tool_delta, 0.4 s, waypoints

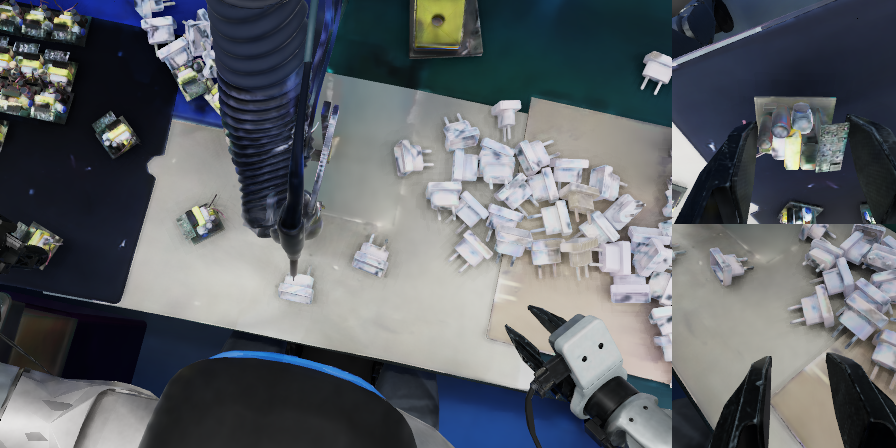R 206 625 20, -48 58 66, 81 0 59, 28. L -376 666 110, 4 100 4, -86 1 50, 46. Camera 718, 0 98 21, 100 0 0

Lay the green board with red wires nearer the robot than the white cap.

R500500500500500500499 L502499501500501499492
